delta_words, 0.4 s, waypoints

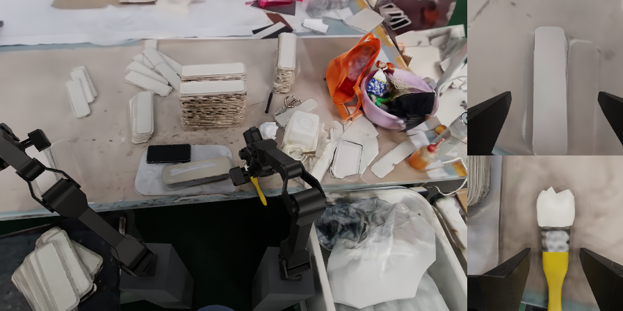R 91 934 499, -6 99 15, 94 0 35, 49. L -682 802 507, -29 87 39, 80 0 61, 86. Camera 947, 1 84 54, 100 -2 0

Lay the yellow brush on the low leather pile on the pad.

R up 2 tipaway 0 close 5 L close 1
